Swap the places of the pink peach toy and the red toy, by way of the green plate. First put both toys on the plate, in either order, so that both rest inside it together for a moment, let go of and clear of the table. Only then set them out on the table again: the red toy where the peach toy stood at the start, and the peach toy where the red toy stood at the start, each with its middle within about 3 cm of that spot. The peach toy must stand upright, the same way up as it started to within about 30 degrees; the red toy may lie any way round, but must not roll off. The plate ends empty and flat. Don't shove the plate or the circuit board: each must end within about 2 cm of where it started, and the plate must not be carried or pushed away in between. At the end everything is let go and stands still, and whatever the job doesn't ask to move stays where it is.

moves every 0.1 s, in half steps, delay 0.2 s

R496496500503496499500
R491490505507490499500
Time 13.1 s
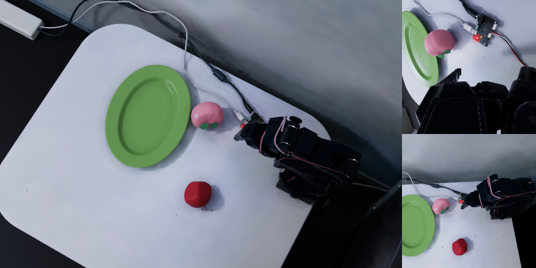C572 R520834354451584521424447537116

R481484502516470499493
R470476497526452502493
R468480480532432503481
R469486467538416501485
R473490460542410505476
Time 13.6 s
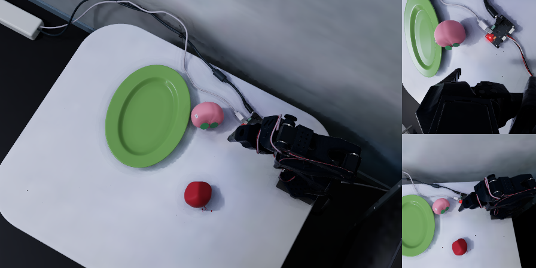C572 R516831352447583518417445509108

R479496456542412505482
R479498456542414505482
R479498456544414506490
R480500454544414506494
R481502453545416504500
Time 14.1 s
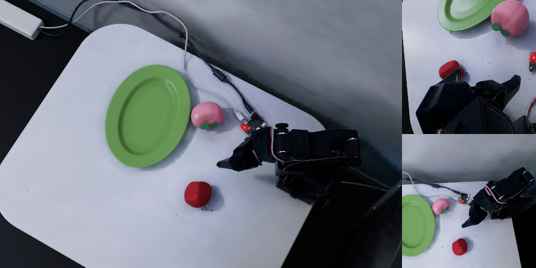C572 R510829341436577499447455428077

R481500453544418506500
R482500451542422510500
R483502458531438509500
R485504468523454507500
R487504480515472505500
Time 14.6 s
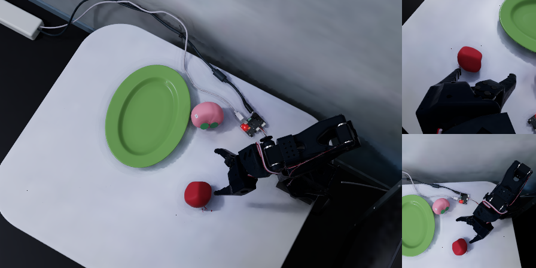C572 R506831329440578482517490402074

R490504488509484504500
R494502495504490504500
R496498498
hold
R498498499
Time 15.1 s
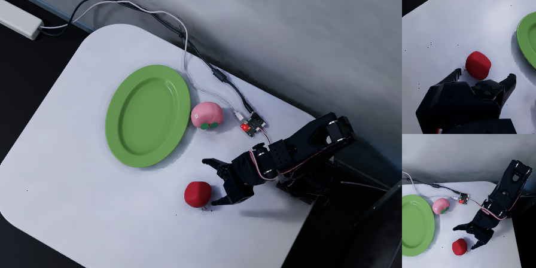C572 R504832326441578478535500406074

R498498499
R496496500
R496496498
R498498499
hold
R494510499
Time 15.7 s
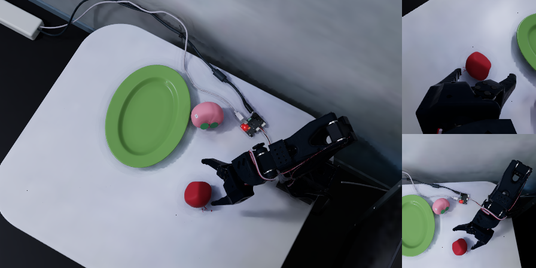C572 R504832325441578478536501407074

R487522498500502500500
R482540500
R479548501502504496500
R485546504501506494500
R486540506501506494500
R488526507502506496483
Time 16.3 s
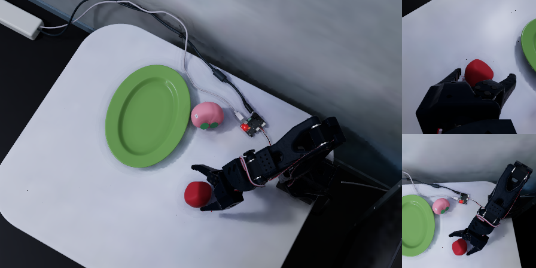C572 R498838324438575477535501406074

R492516507502504496483
R495508506501504498460
R497504505500504500460
R497502505500504500460
R500504504501502498460
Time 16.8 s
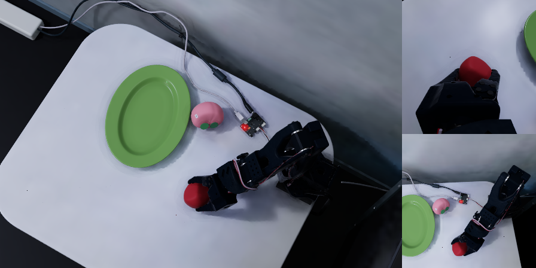C572 R496843325439577480532501405043

R500488504501504498460
R499474506499504497460
R494458508500506500490
R488448510498508504490
R492468507498506504490
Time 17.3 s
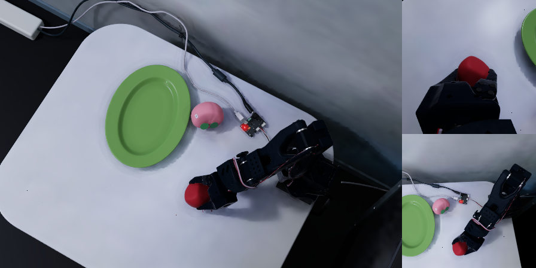C572 R497839326442579482531501405043

R495488502
R498498504
hold
hold
hold
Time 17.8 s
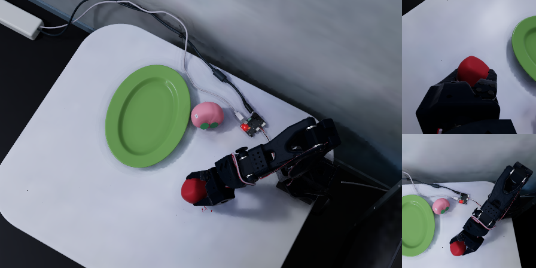C572 R495836326440578482529501404043

hold
hold
hold
R490494511500506500490
R480492522500512500490
R459494547500526500490
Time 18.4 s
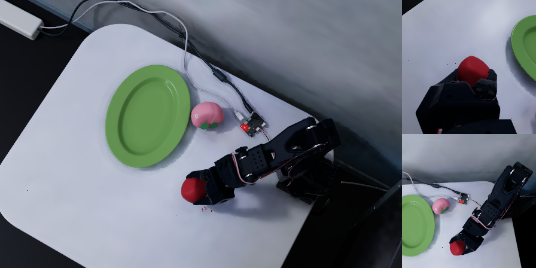C572 R495835327439578483528501404043

R445498571499538497490
R433498581500540500490
R429502585500536500490
R433506581501532498490
R441508574499526497490
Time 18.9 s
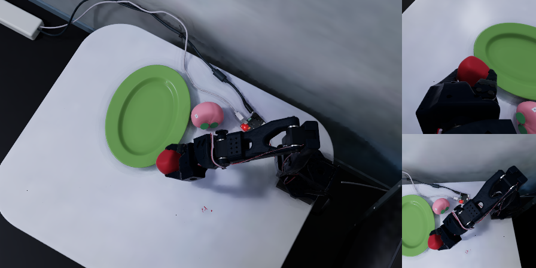C572 R479832345435576503497501400043

R454522558499518497490
R464538545498514499490
R481546524499508497490
R490542511
R496530503
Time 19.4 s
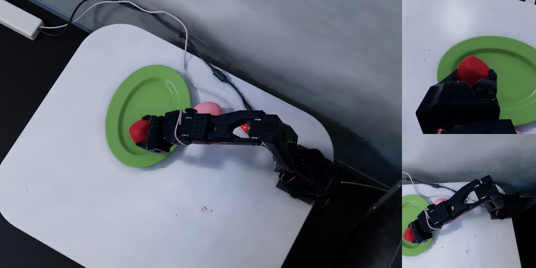C572 R468837358438577512481500402043

R499522502
R498512499500500500514
R502510496
R502506492499498497520
R502504487499496497512
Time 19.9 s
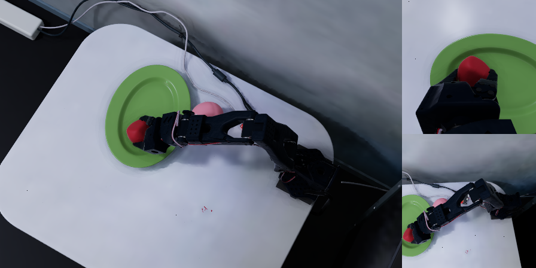C572 R466842359437576513480500402053

R502504492501498498506
R501504494
R502504496
R500504496
R501504494
R503506495
R502504496
hold
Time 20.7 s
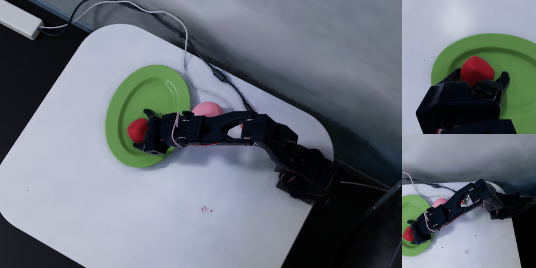C572 R466842358437576513481500402064

hold
R506482496
R513464495
R537444487500498500500
R562436479
R579452479499498502507
R589476482500498500507
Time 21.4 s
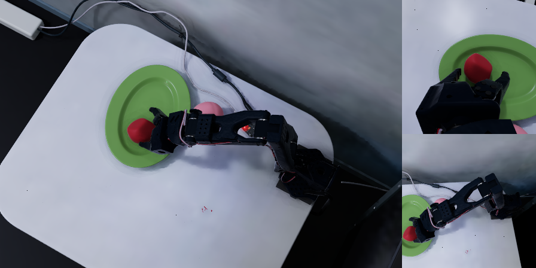C572 R474831356436576512483501401064

R591488500500506500514
R590490516499516502510
R585496535500528500510
R577496547500536500505
R549506537500528500500
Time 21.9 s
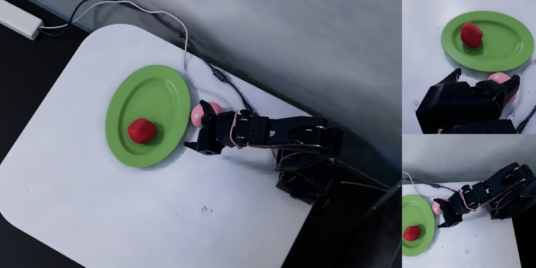C572 R495827356437576516476500403080

R522514524501516503500
R510510512500508500500
R504502506
R501500503
hold
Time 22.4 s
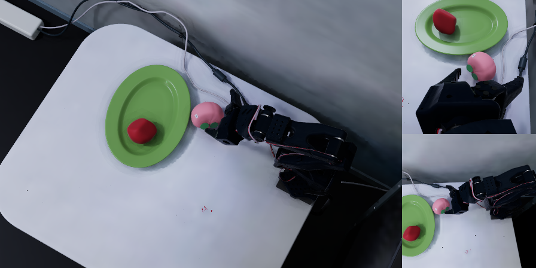C572 R504830362442577525460500408083

R496510504
R492522507
R488542510499504497500
R484550514
R488548514498504495500
R493540514497506496500
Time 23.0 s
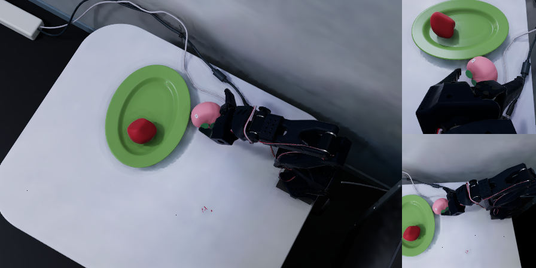C572 R500834364439575527460500408083

R494524513499504497485
R500516509499504497485
R498506508500504500460
R502506505498504499460
R503504504500502500460
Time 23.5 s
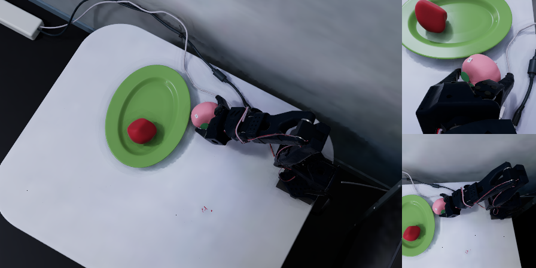C572 R499842366442577528457500410065

R503504504501500498460
R501488503499502497460
R501472503498502499460
R494458504
R488448507
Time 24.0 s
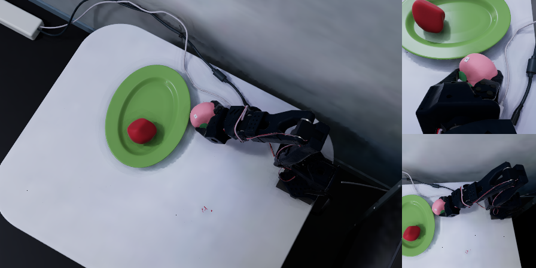C572 R500841367444578527456500410054

R490468506
R496488504
hold
hold
R488494507
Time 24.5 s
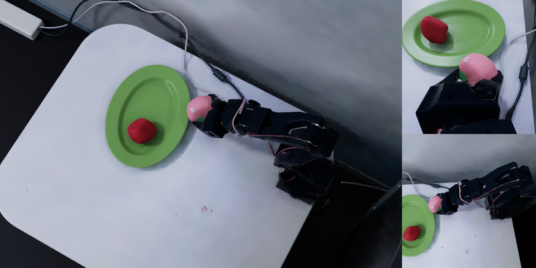C572 R498834368443577528456500410054

R473490514
R451494527
R433498536
R431500535
R434502534
R445518531
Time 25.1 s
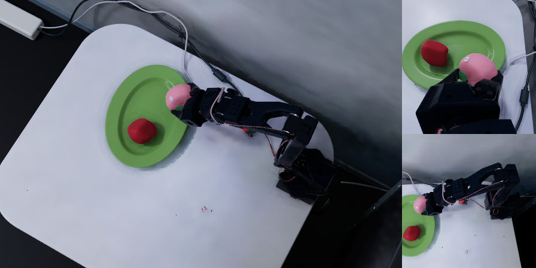C572 R485831373442576529456500410054

R455534524
R475544514
R492544507
R498532504
R501522503
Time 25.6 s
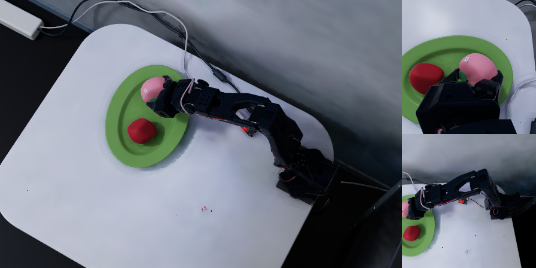C572 R474839379442577528456500410054

R502512501499500497514
R503510499
R501508494499498497520
R498500490500496500511
R499500493498498499506
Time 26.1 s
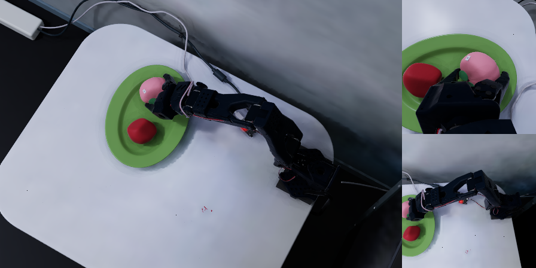C572 R473841379442576529456500410066

R500502496
hold
R500504496
R501502498
R501502498
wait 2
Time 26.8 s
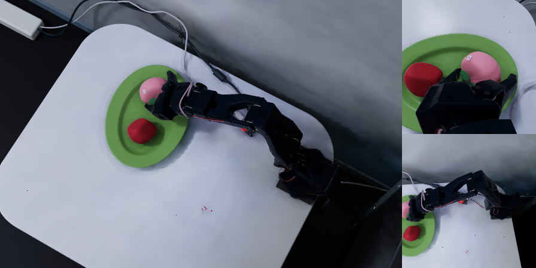C572 R473841379442577528457500410075

hold
R505488494
R509474491
R513450487502496501508
R520436481502496501508
R514448485501498503506
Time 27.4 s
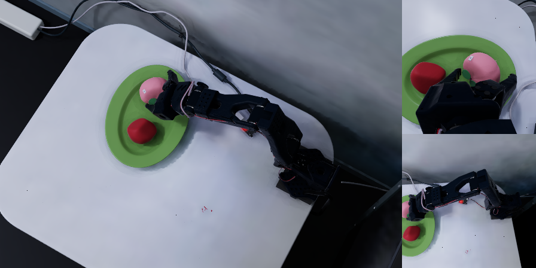C572 R474837378442577527457500410076

R509468491
R506486496
R501494498
hold
hold
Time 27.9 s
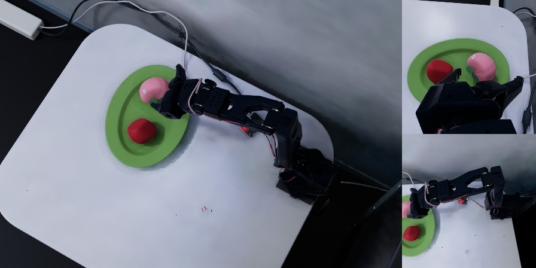C572 R477828375441576527459500409083

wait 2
R496510504
R490522511
R484540519500502500500
R480554522498504499500
R482544522500504500500
R487536522500504500500
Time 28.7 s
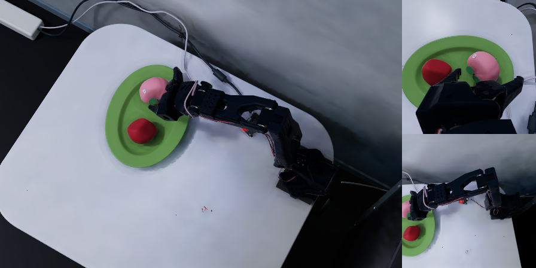C572 R475834376442577526459500409083

R492522521500506500485
R497516514500504500485
R499508511500504500460
R499506511500504500460
R503506508500502500460
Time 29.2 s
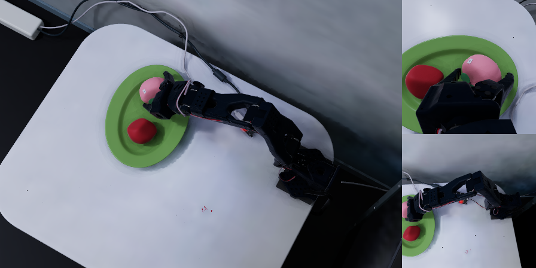C572 R472840379443577528457500410065

R504506506500502500460
R502498505500502500460
R502488505500502500460
R507472499
R513460495
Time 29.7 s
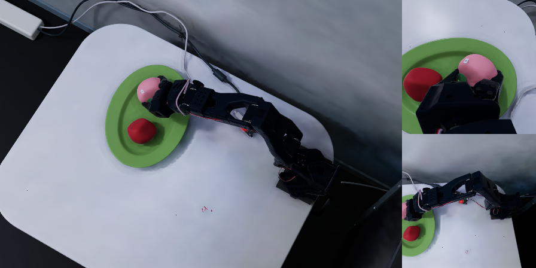C572 R472840380442577528456500410054

R509458495503500504490
R510472494
R508486497
R502492501
hold
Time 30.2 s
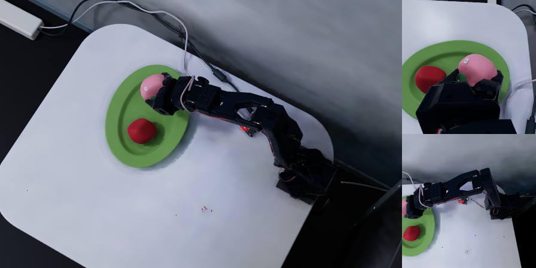C572 R474832379442576528456500410054

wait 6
R506496487501496498490
R511494472501492498490
R524492438504478497490
R536492413506466496490
R541492400512454499490
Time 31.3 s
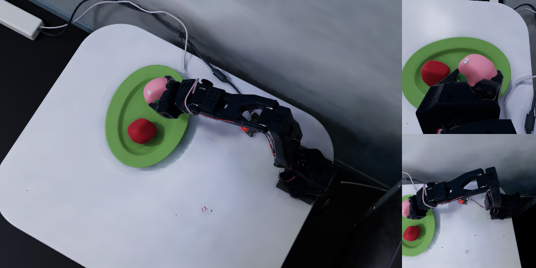C572 R477831374442578526460501408054

R544498392513446500490
R545504391513440500490
R545506391513436500490
R541510398508440502490
R541516404504446502490
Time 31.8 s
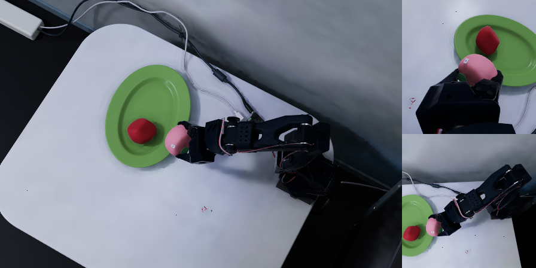C572 R489831347437578505506511401054

R533528425502456501490
R524538443502466501490
R515544465503478499490
R511546483502488496490
R506534492501494498490
